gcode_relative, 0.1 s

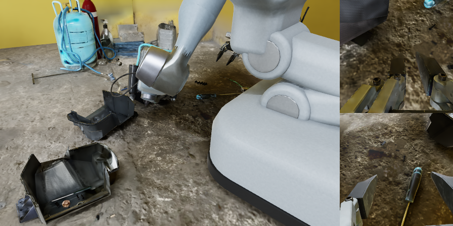R 310 -309 214, 13 72 -68, 98 -18 0, 70. L 378 2 97, 27 -74 -61, -93 -36 2, 17. Camera -345 839 690, 57 -64 -52, -75 -66 0

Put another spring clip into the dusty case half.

T2 G91 G1 X2.5 Y-21.2 Z-13.9 A-0.2 B-0.1 C-2.2 S17.0
